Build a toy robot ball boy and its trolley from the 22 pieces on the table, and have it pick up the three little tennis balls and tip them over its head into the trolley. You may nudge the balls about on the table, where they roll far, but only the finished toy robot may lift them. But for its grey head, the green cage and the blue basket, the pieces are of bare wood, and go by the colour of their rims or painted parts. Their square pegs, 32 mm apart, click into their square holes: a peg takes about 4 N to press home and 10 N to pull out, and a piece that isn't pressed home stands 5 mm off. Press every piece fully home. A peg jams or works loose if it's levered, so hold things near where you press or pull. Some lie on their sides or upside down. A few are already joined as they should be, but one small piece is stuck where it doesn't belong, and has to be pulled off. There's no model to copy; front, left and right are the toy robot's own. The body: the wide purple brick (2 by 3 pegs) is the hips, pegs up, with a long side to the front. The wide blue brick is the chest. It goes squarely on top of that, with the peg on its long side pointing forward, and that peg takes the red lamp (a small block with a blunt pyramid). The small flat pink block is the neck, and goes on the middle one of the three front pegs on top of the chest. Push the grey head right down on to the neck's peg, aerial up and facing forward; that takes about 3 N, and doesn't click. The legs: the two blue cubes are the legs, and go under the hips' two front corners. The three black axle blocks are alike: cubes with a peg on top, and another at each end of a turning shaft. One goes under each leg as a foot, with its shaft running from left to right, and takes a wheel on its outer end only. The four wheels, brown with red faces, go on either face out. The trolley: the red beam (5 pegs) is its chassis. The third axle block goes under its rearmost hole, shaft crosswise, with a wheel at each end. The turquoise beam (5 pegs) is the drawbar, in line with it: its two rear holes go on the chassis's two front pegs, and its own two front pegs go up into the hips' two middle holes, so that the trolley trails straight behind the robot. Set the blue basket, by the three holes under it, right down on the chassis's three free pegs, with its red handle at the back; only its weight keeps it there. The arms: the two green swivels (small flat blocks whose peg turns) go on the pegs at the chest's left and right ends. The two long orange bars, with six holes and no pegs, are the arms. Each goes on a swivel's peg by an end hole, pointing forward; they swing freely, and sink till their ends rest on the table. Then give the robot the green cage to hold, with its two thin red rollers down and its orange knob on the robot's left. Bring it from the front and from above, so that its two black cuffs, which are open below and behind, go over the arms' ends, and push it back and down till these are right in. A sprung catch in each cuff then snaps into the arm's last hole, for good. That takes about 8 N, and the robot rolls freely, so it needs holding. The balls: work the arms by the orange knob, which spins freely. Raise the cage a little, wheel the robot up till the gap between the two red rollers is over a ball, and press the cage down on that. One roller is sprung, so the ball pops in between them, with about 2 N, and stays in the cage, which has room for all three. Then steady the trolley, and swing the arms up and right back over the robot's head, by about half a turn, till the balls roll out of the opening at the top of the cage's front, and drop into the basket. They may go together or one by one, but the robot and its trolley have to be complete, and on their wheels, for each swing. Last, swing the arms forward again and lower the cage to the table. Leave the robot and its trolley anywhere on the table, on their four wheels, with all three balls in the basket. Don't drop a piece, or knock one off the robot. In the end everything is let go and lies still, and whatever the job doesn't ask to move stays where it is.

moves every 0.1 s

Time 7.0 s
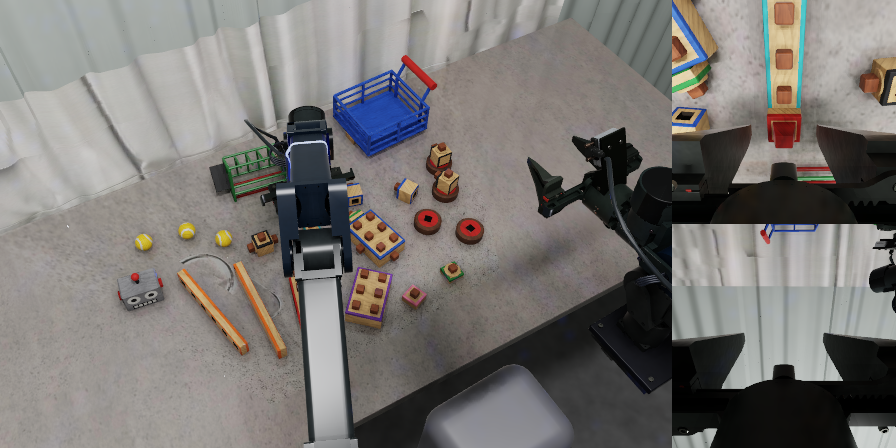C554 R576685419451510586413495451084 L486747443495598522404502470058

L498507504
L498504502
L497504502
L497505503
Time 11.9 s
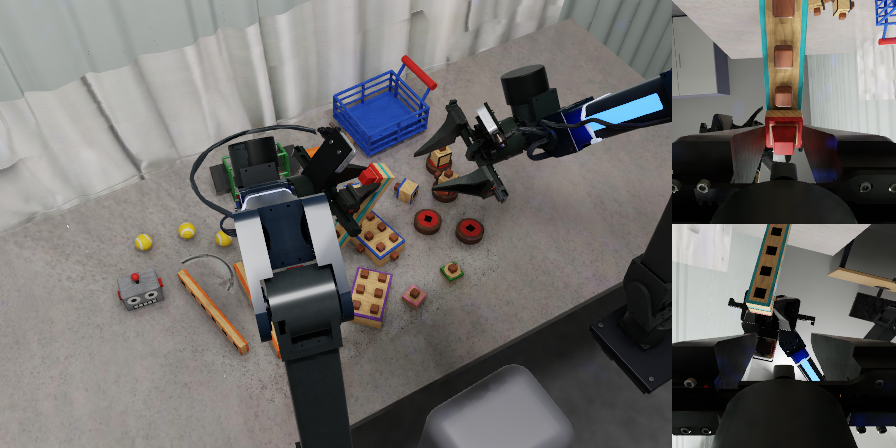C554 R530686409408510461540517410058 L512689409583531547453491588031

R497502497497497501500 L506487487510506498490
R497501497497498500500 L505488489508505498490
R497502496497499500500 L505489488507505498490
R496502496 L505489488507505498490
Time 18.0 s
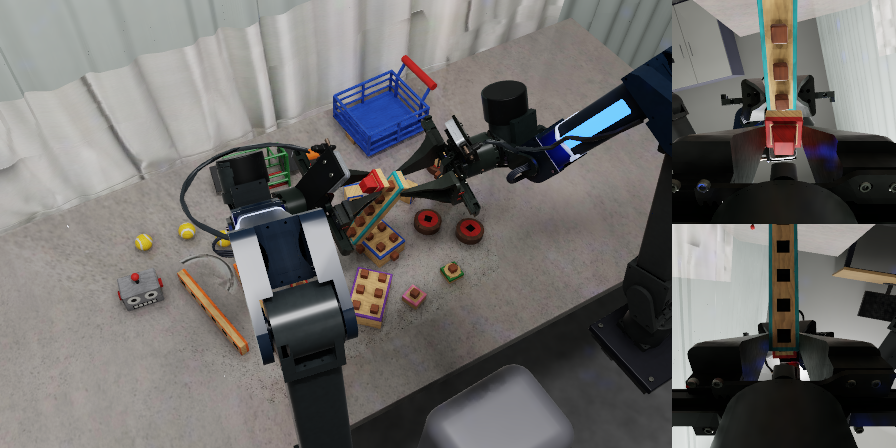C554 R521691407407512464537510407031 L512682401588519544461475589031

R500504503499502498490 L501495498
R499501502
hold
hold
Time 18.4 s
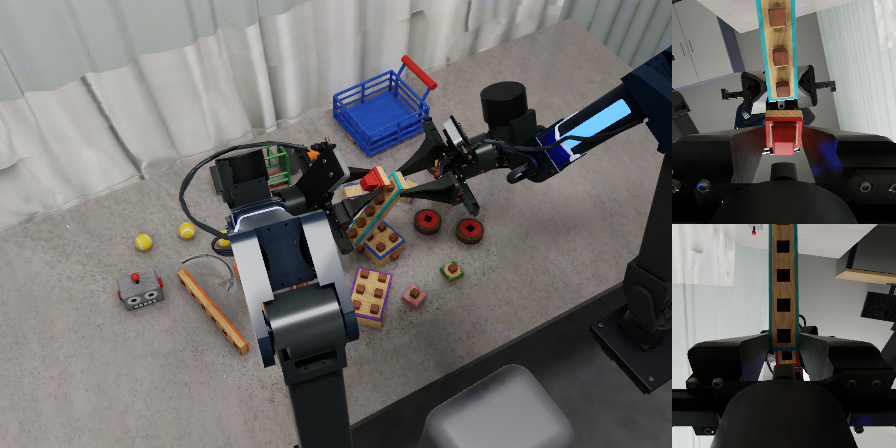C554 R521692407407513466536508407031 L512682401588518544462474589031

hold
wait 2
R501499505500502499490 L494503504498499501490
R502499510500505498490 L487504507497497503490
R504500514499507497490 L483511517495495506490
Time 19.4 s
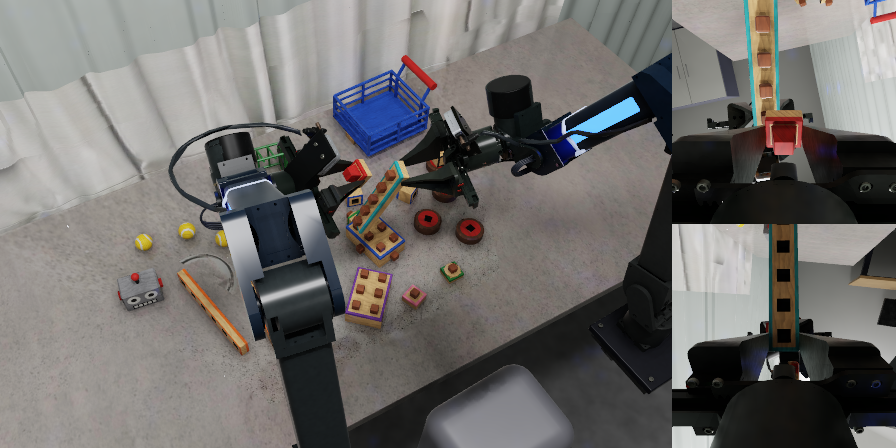C554 R522692413405518475527507404031 L505688411583532546459479589031

R503501509499504498490 L489524526494496510490
R504501509498504497490 L489526523493496511490
R504501508498505497490 L488528523493497511490
R504501508499505497490 L489527521493497511490
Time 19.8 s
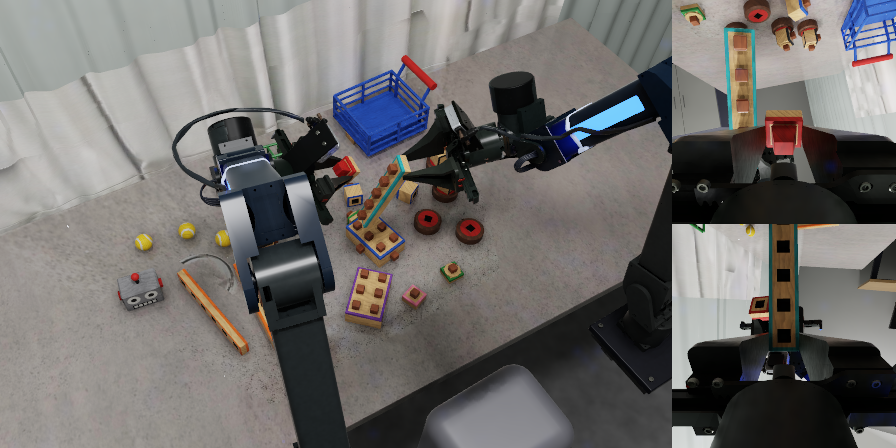C554 R523692416404520480521505402031 L501698420575547546457481588031

R504501508499505498490 L489530519492498512490
R505501509499505497490 L489531519491499513490
R505500508499504497490 L490529515492499511490
R505501508498505497490 L490531511492499511490
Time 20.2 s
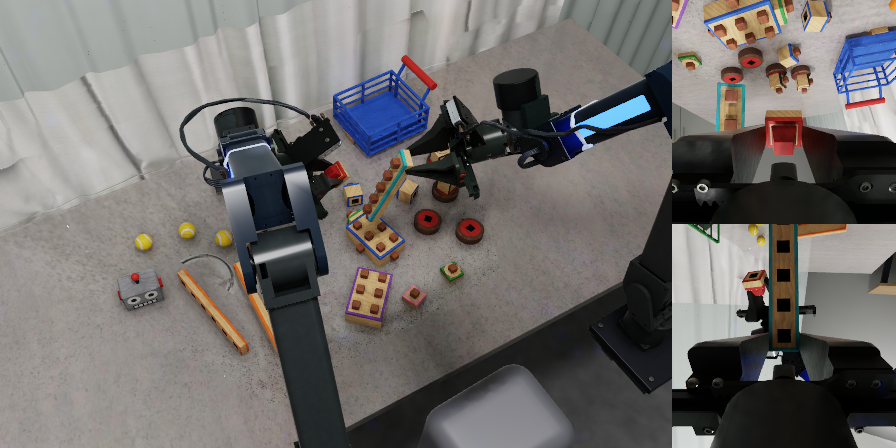C554 R525692419404523486516503401031 L497709427566562542458484590031

R505502509498505497490 L488533512491500513490
R505501507499504498490 L490528509493501511490
R505501508499505498490 L491530505492501511490
R506500509499505497490 L489533505491502513490
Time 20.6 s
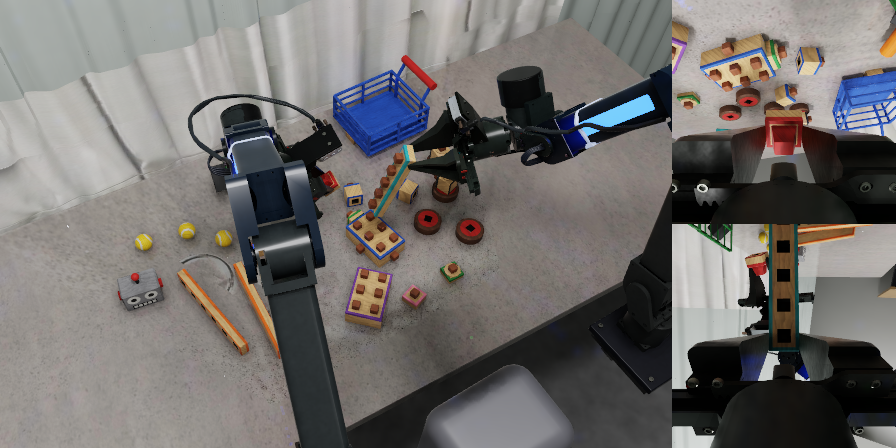C554 R526693422404526491510502401031 L493720431556575535461487591031

R505501507498504497490 L491527503492502510490
R506501507498505497490 L491529499491502511490
R507501508499506497490 L488533500490503513490
R506501507499504498490 L492526499493503510490
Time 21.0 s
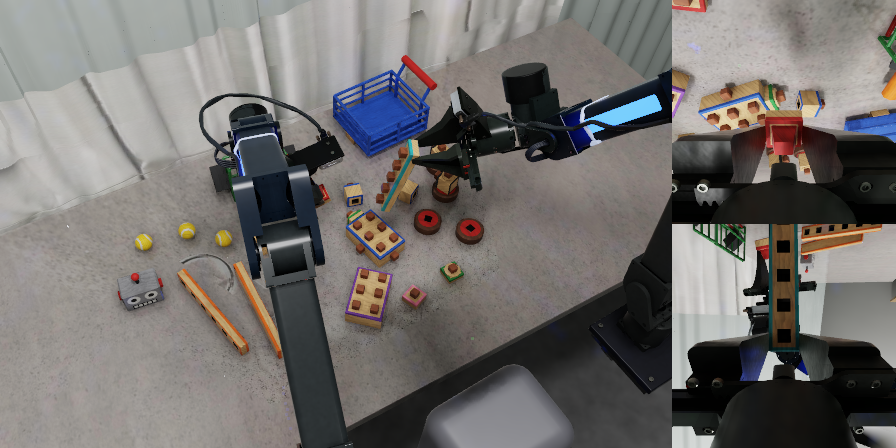C554 R528693425405530497504501400031 L489730432545586524465492593031

R506502507498504498490 L492527493491504510490
R507501508498505497490 L488529495490505512490
R509501510498507496490 L487536491489506514490
R509501510498506496490 L490535486489506512490
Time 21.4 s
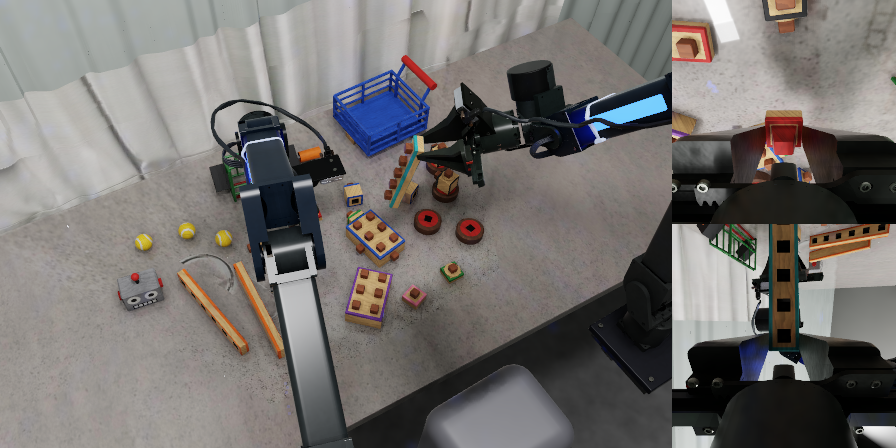C554 R531694428406534503497499400031 L485741430533594512472498596031

R506501507498504497490 L494521491493504508490
R506501506499504498490 L495516495495503505490
R507500506499504498490 L496516496497502504490
R507500506499504498490 L497518494496502503490
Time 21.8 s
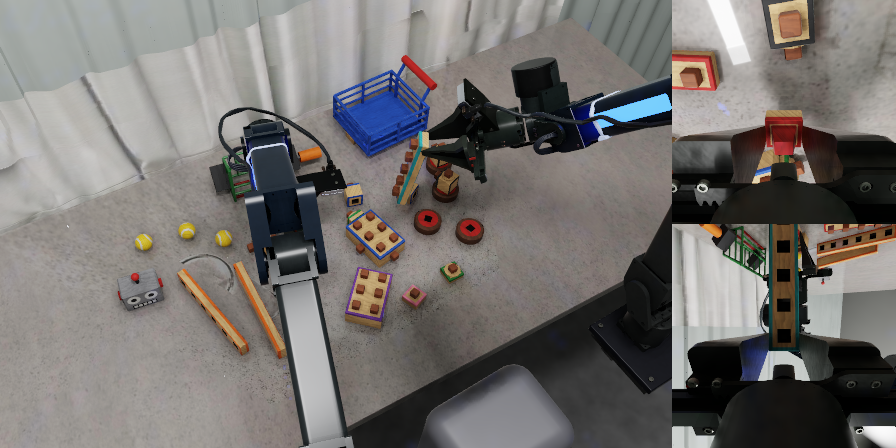C554 R533695430407537507492498400031 L483747429526596505475501597031

R507501505499504497490 L499516497498501502490
R506500506499504497490 L500513498
R506500506499504498490 L500511499
R505500504499503499490 L499509499
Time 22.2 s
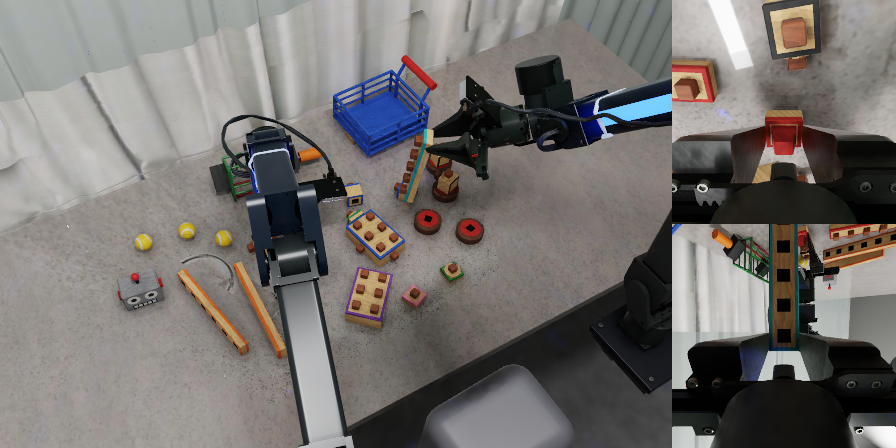C554 R535695432409540511487498401031 L483751428525597504475502597031

R505500504499503499490 L500509499
R506501504499503498490 L500510498
R507501505499504497490 L499510498
R506500504499503498490 L499508499
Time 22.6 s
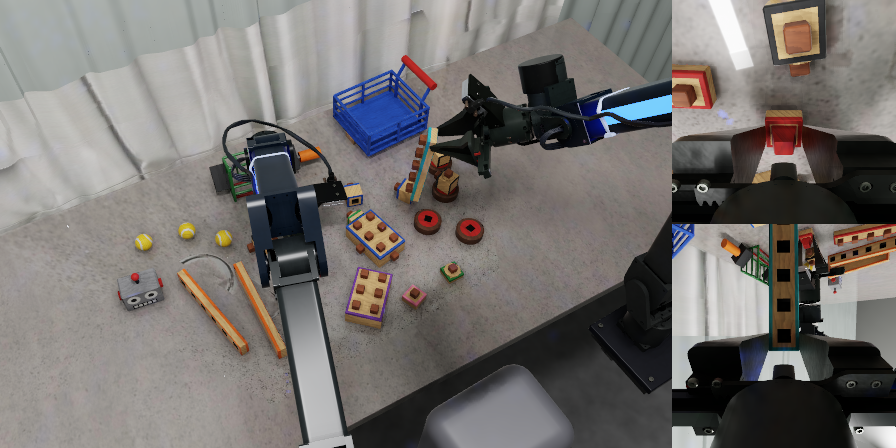C554 R537696433411543514483497402031 L483753428525597504475502597031

R503498502 L499506499
R501498501 L499504499
R500498501 L499502500
L499502499
L499502499
L499502499
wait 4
L499501499499501500516
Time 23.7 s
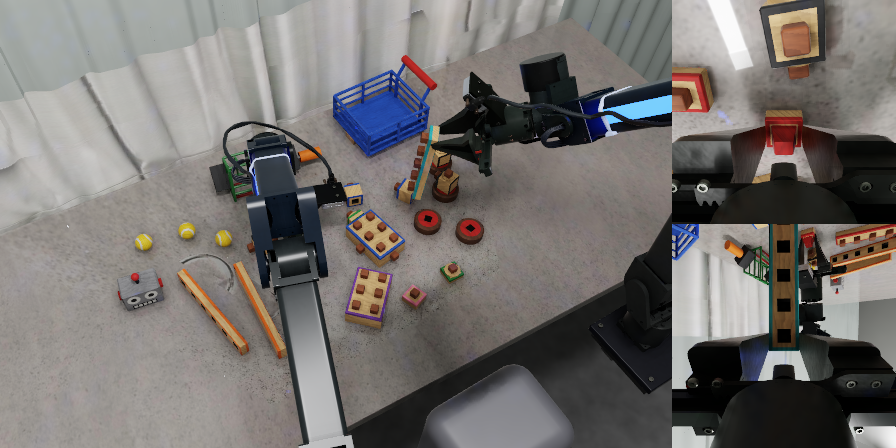C554 R537695434411543515482497402031 L483754428525597504476502597031

L499501499499500500516
L500501499500500500513
L501498500
L501496503
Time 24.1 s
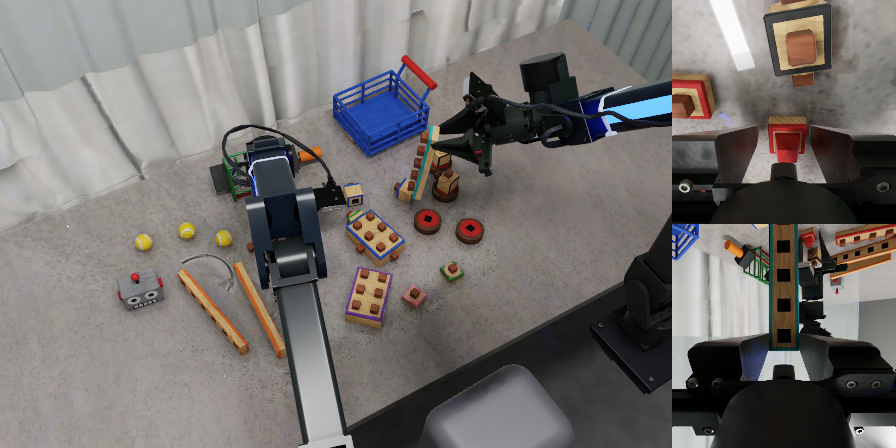C554 R537695434411543515482497402031 L482755427525597503476503597045

L501496502
L501497501
R488496498499497504490 L499486499500500499500
R476492496499494508490 L497475497499500497500
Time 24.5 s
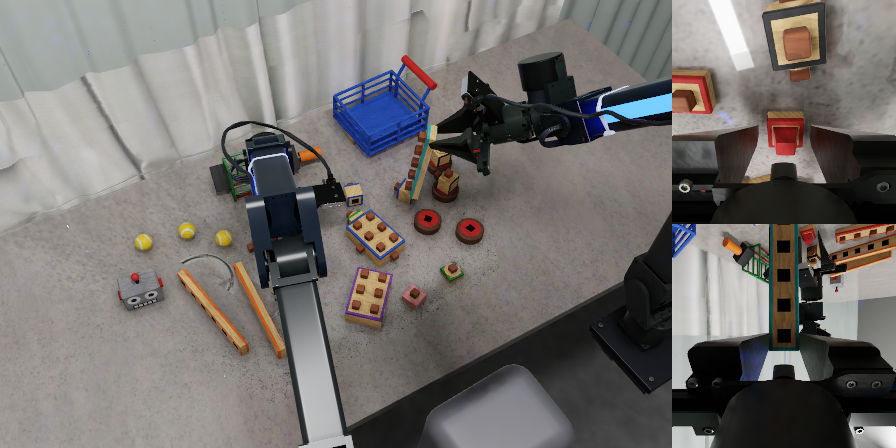C554 R535695434410541513484496401031 L482752428525597503476503597045

R470490494498492510490 L496465493499500494512
R471490494497492510490 L497462489499499491512
R482493496498495506490 L500475491500500492507
R484494495498495506490 L503477489500500490500
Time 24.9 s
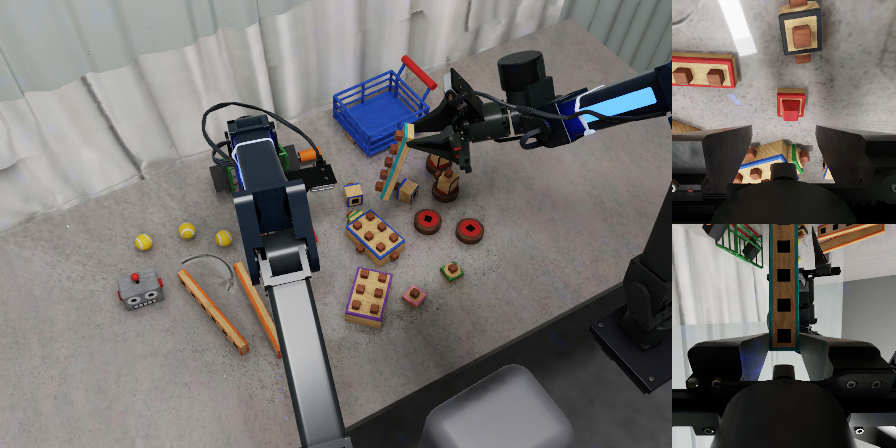C554 R526692432405532504493493401031 L481740425533594504475505597056

R481494494498495506490 L505473486499500487500
R481495493498494506490 L504470488500499487500
R482495492498494506490 L504468488501499487500
R482495491497494506490 L506467486501499486500
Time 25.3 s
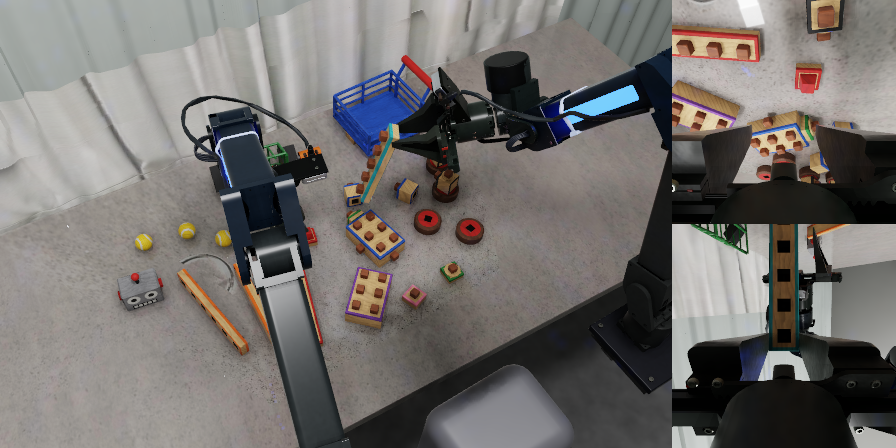C554 R520690430403525496501490401031 L482729421547588505475508596057

R483496491498494505490 L506468487501498486500
R483496490498494505490 L505467488502498486500
R482497489497493505490 L505465487502498486500
R483497489497493505490 L505466488502498487500
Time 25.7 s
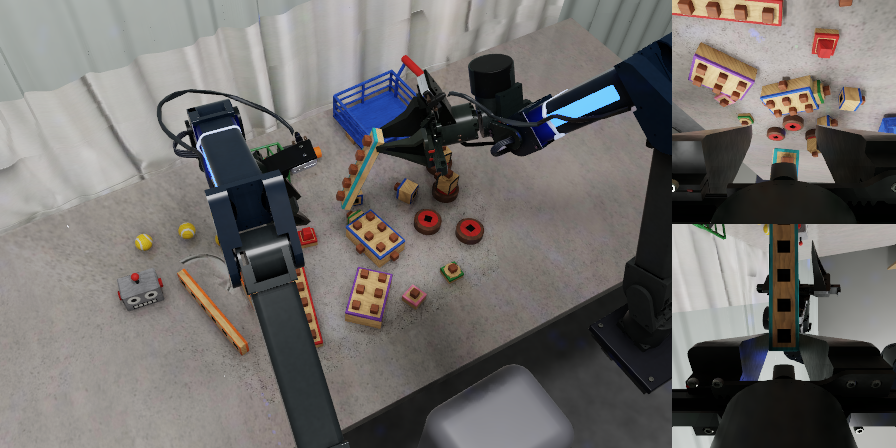C554 R513689426402518488510488401031 L483717416560580509473509596057

R485497489497493505490 L505465488502497486500
R485498487497493505490 L506464487502497486500
R486498487498493504490 L504466488502497486500
R486498487498493504490 L504464488503496487500
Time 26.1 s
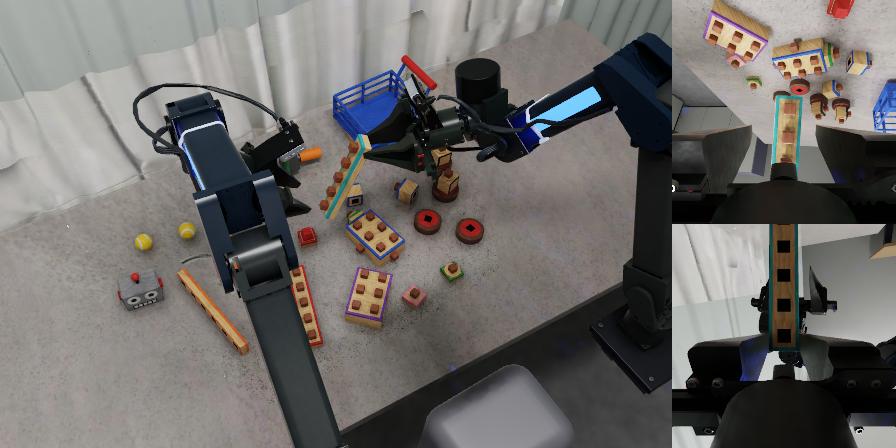C554 R508687422403512478520486403031 L484704412571569514471511595057

R486499487498493504490 L504465488503496487500
R487501487497494503490 L504466490504496488500
R489501487497494503490 L505471492504496489500
R491501489498494502490 L505477493503497490500
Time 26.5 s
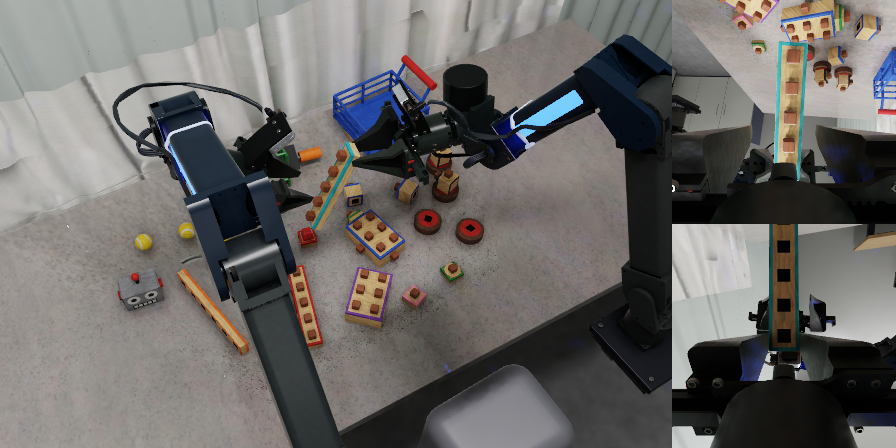C554 R504687417405507470529484405031 L486693409579558521468510594057

R492501490498495502490 L504481495502497492500
R493501492498496501490 L503484496501498493500
R495502494 L502488497501498495500
R496502494499498501490 L504492498501498496500
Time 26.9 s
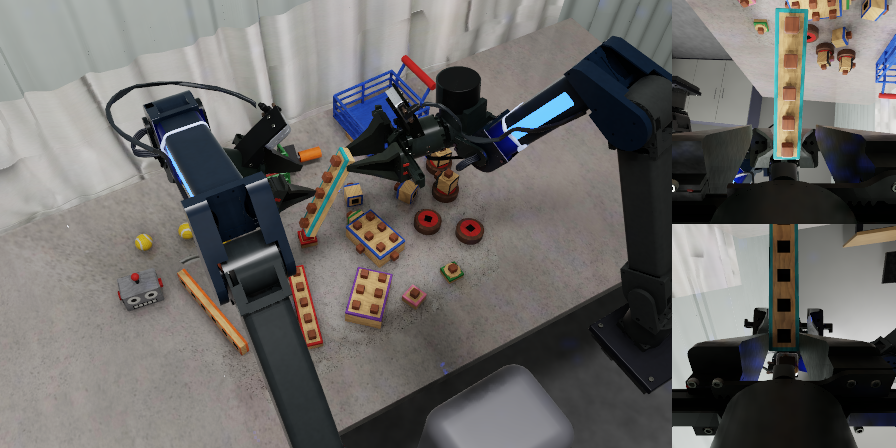C554 R502687414406505465534484407031 L487688407582553524466511593057

R496503493499498501490 L506495500501499497500
R495503492498497501490 L507496501501499497500
R495503492498497501490 L508496501501499497500
R495503493498497501490 L508495501501498497500
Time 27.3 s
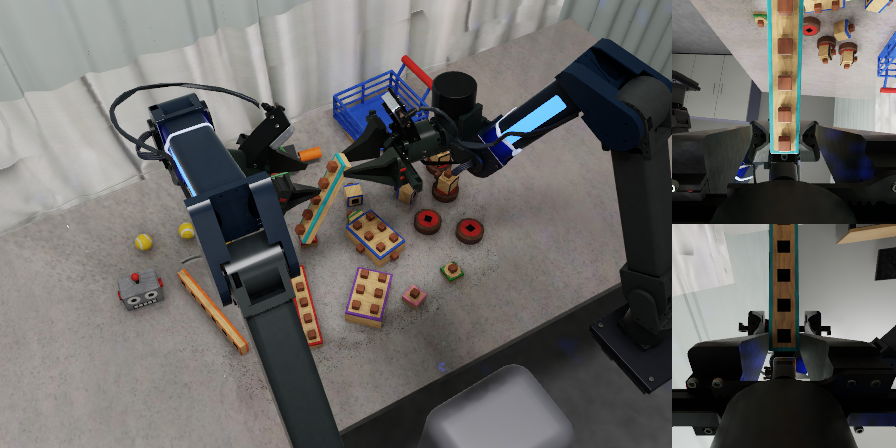C554 R500687412408503462537484409031 L489687407583551525465510593057

R496502494 L506496502
R497502497 L503497502
R498502499 L502498501
R499503499 L502498500
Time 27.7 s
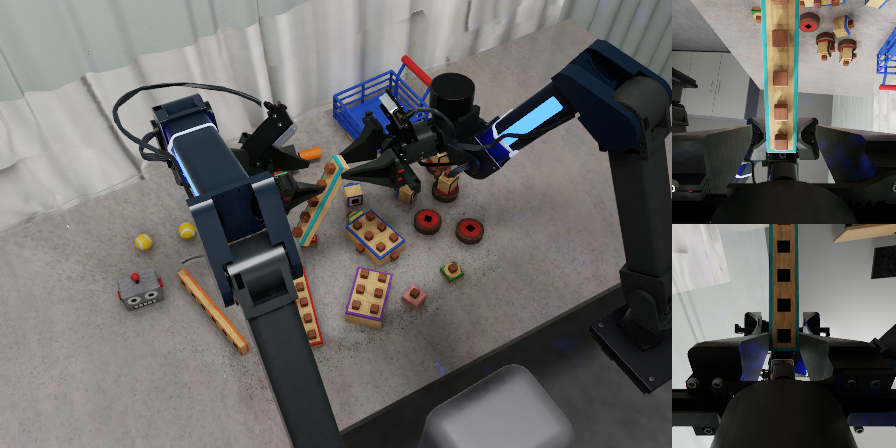C554 R500687411408502460539484409031 L490687408583550526465510593057

R499503499 L501498500
R499503499 L501498500
R499504499
R500503500
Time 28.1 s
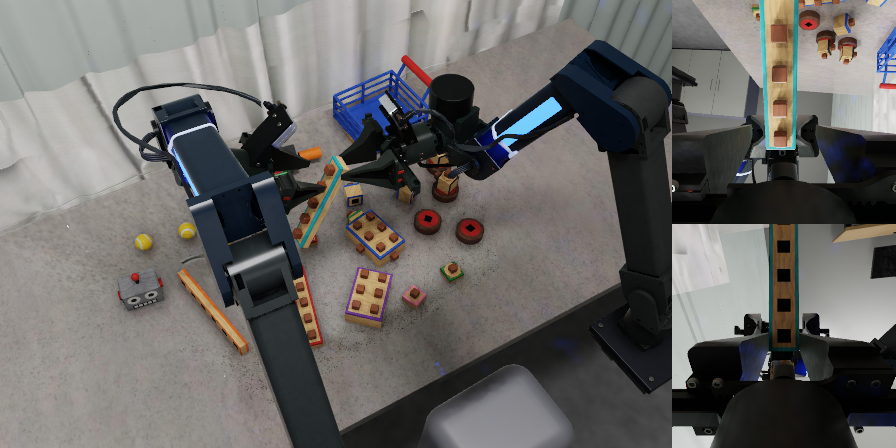C554 R499687411408502460539483409031 L490686408583549526464510593057

hold
hold
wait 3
L506503500
L511506500499500501500
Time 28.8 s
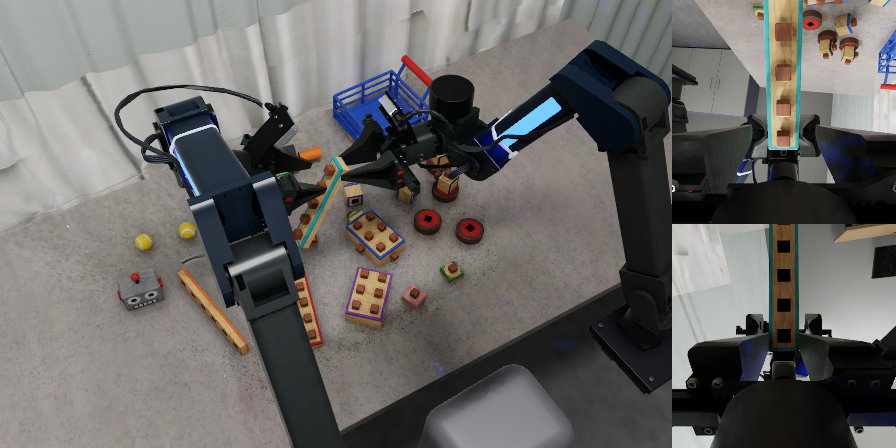C554 R499687411408502461538483409031 L492687407583549526464511593057

L509505502
L506505504
L505505503
L506505503
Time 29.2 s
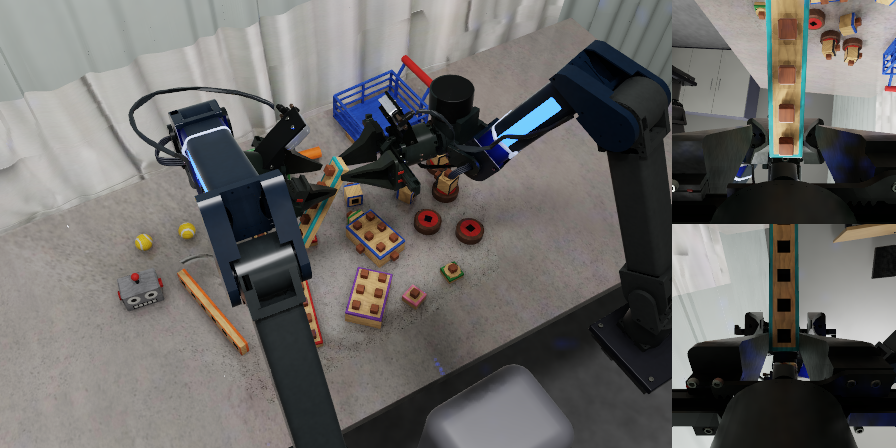C554 R499687411408502461538483409031 L495688408583549526464511593057

L506504503
L503504503
L503504503
L504504503
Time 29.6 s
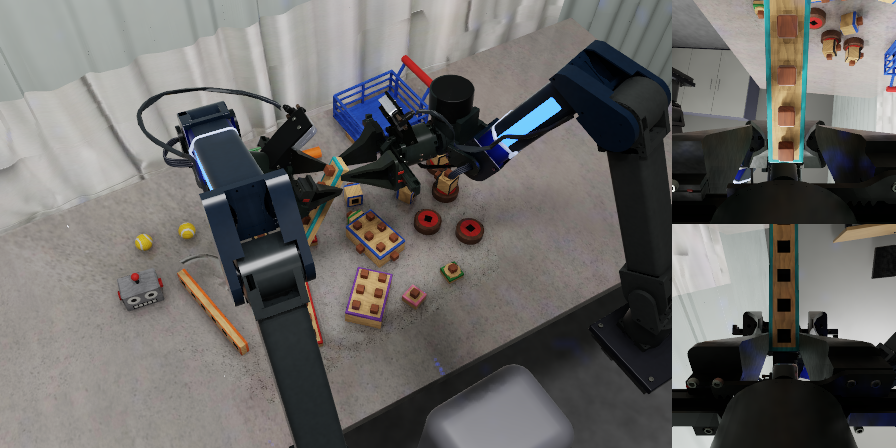C554 R499688411408502461538483409031 L497689409583549526464511593057

L504504502
L501502502
L499501502
L499501501501500501460
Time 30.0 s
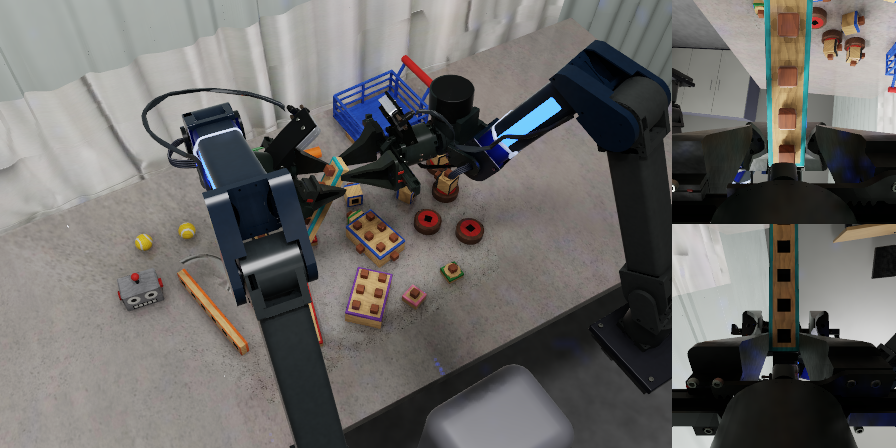C554 R499688411408502461538483409031 L498690409583549526464511593050

L499501501501500501460
L499501501501500501460
L499501500500500500470
L499501500500500500470
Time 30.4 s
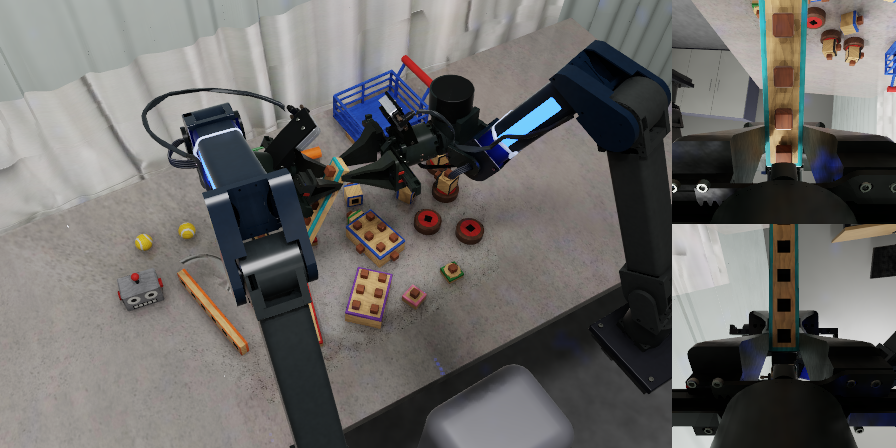C554 R500687411408502460539483410031 L498690409583549526464511593031

L499501500500500500470
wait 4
R499500500500500500515
R499500500500500500515
R500500500500499500513
hold
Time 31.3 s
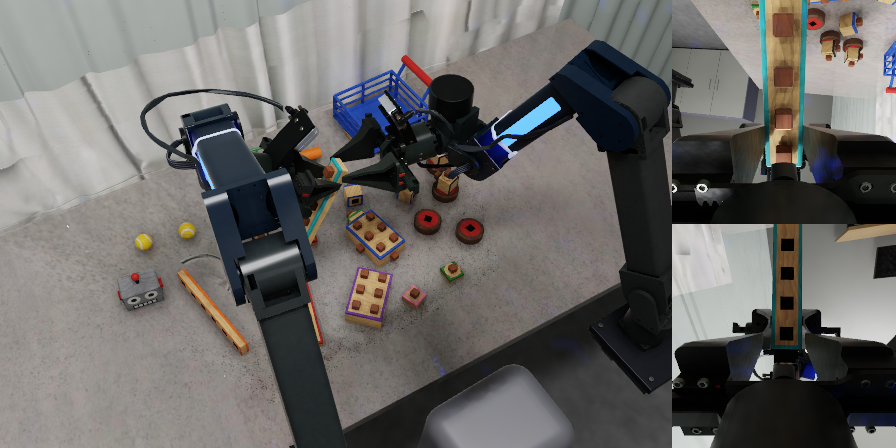C554 R499687411408502461538483409045 L497690409583549526464511593031

R501500498
hold
hold
R511499502
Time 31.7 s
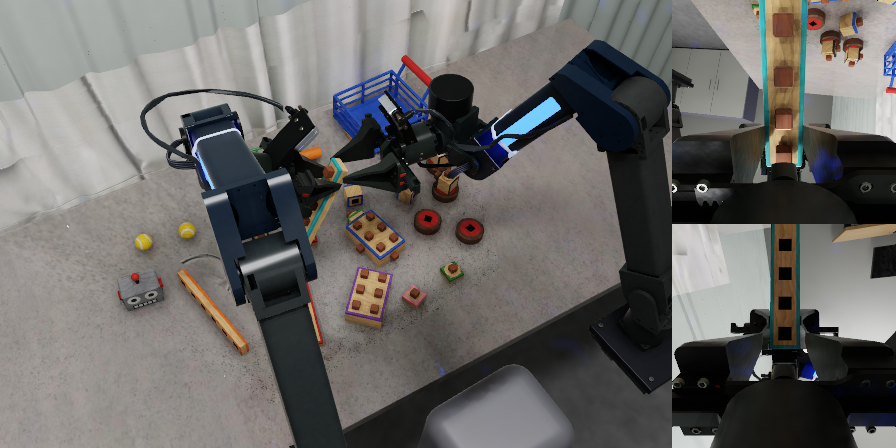C554 R500688411408502460539482410045 L497690409583549526464511593031

R522497504501500500500
R527487497
R526479487
R522477478 L501502500498499501490
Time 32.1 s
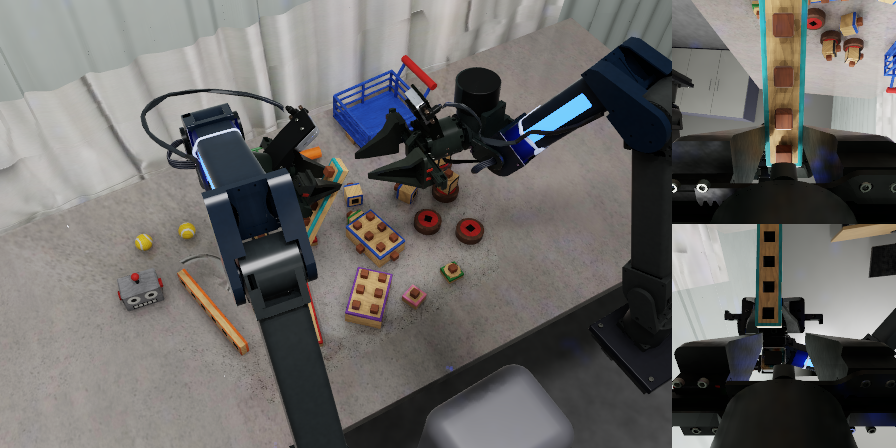C554 R510682409408503460539483409045 L498690409583550526464511593031

R519478475500500500500 L500505499497499502490
R513483479 L500505499497499502490
R510487482 L500514496491497504490
R509490484 L501523493485494506490
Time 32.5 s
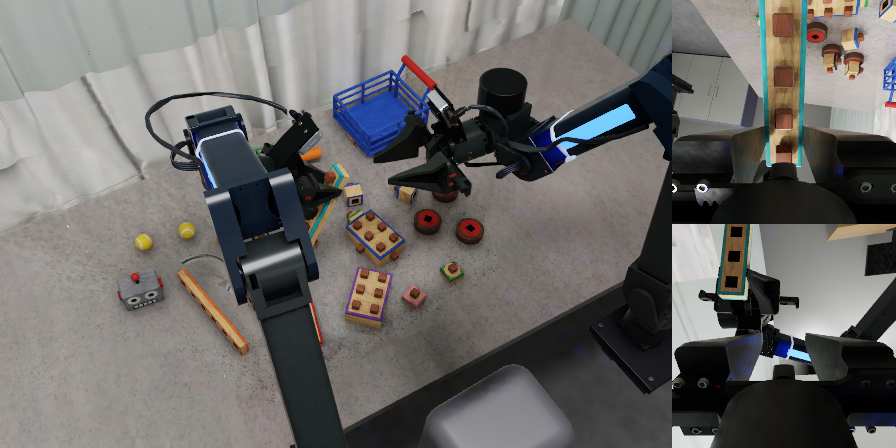C554 R515676401408503460539483410045 L498694408580555523462518591031

R506493490 L500529491482492507490
R502497497 L499528491482491508490
L497527491483490508490
L497526491483490509490
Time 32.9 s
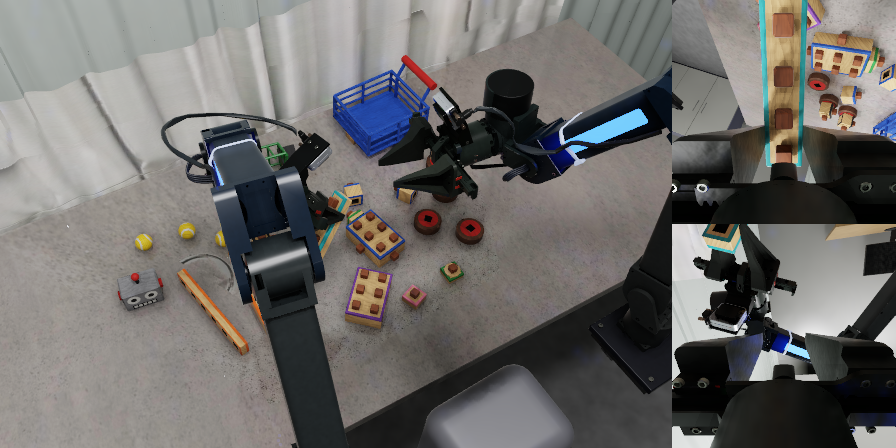C554 R516675399408503460539483410045 L498704404572567517450534580031

L496526491484489509490
L496526491484488509490
L495525491485488510490
L494524491486487510490
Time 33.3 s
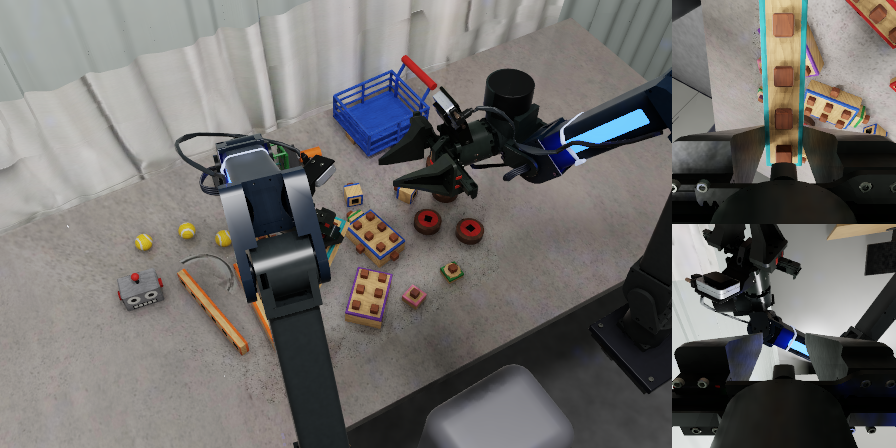C554 R516675399408503460539483409045 L498714399562578510436543564031

L494523490487486511490
L493522490488486511490
L492521491488486511490
L491521491489485512490
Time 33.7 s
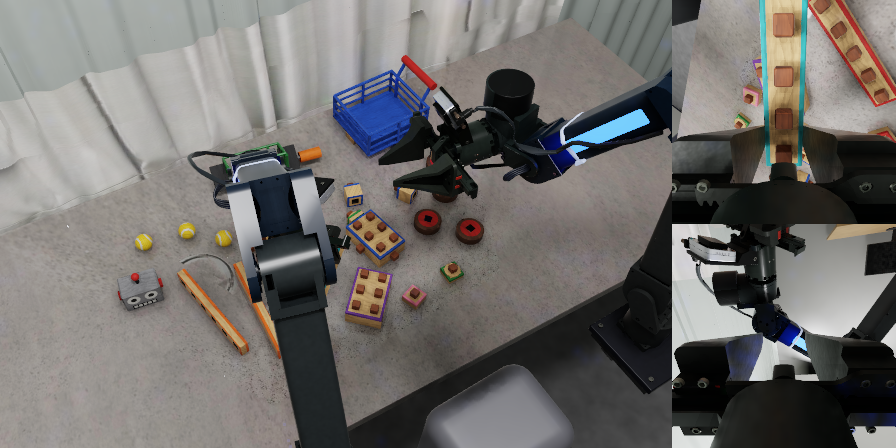C554 R516675399408503460539483409045 L496722395550587505421543544031

L490520490490484512490
L490519490491484512490
L489518491492484513490
L489517490492483513490
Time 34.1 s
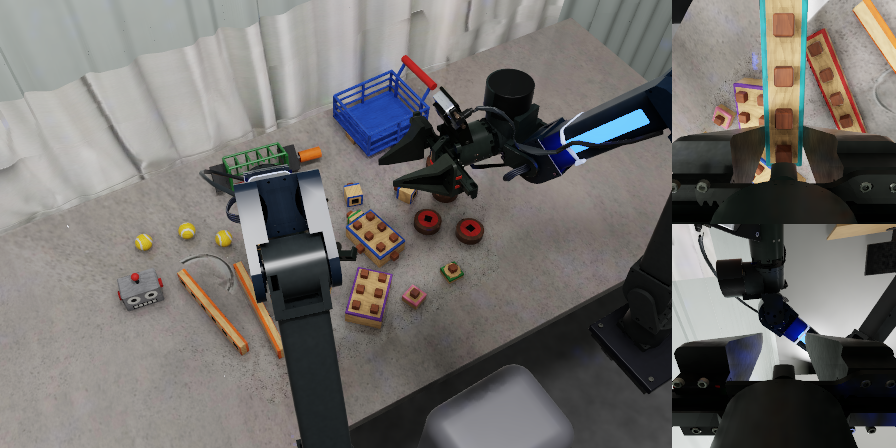C554 R516675399408503460539483409045 L494730390535594500409534523031

L488516490493483513490
L487515490494482514490
L487514490496482514490
L487513491497482514490
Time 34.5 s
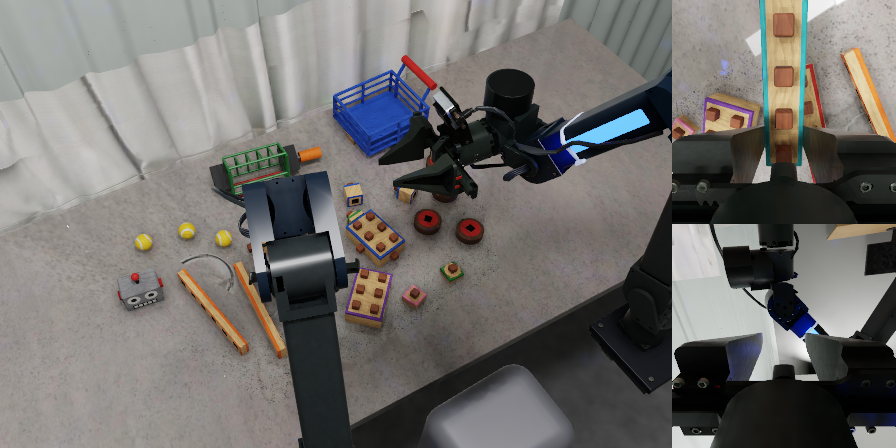C554 R516675399408503460539483409045 L491736385520598497402520501031

L487512492498483514490
L487511492498483513490
L491506496500489509490
L493507499501492506490
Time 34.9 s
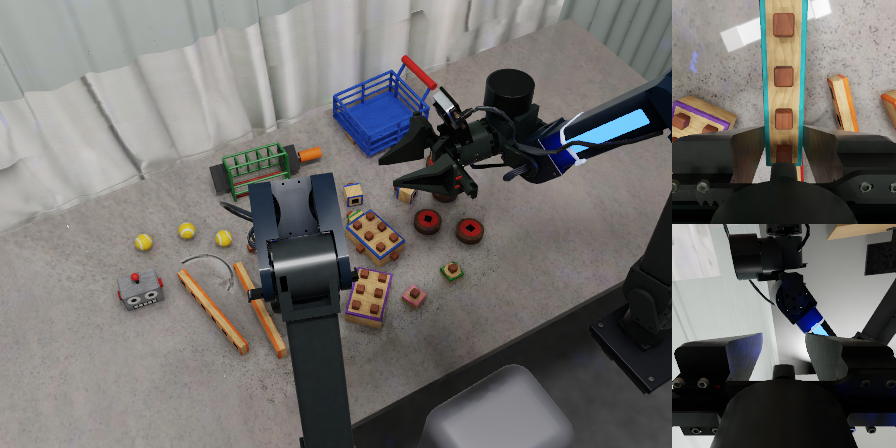C554 R516675399408503460539483409045 L489740382509600496402508485031

L496509499501494505490
L496510498500494505490
L497507499500496504490
L497506501501498503490
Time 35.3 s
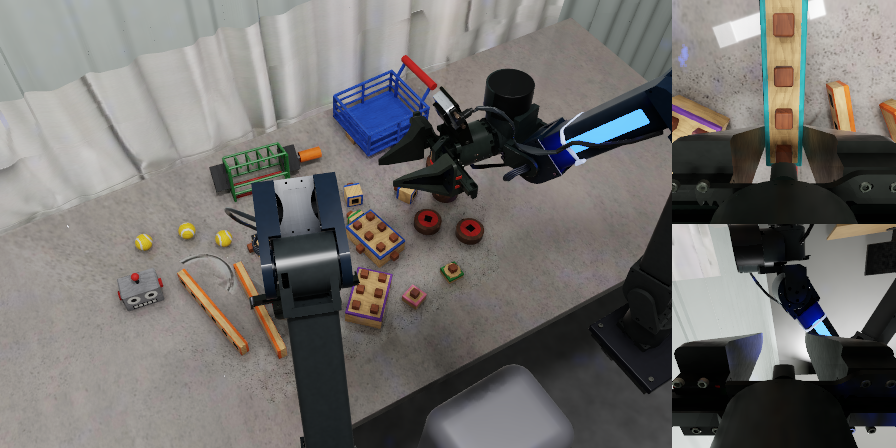C554 R516675399408503460539483409045 L489743382506600496402505480031

L498507501501498503490
L499509500501498502490
L499509500
L499507501
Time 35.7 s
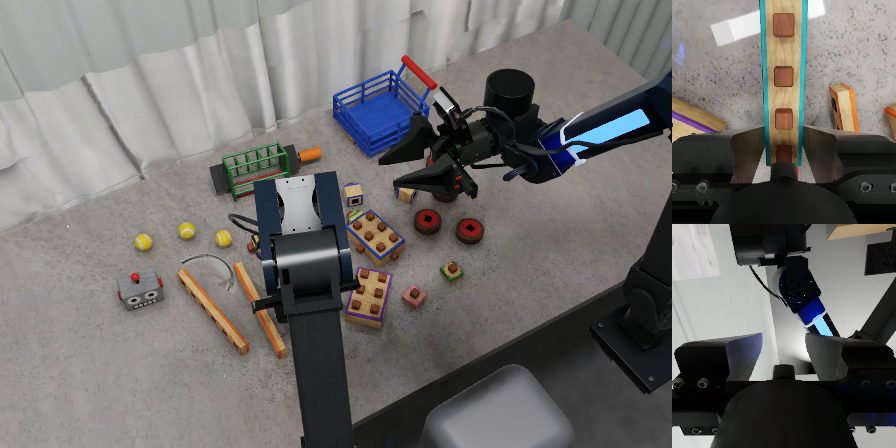C554 R516675399408503460539483409045 L489746381505600496402504479031

L499503501
L498501501
L498501501
L498501501
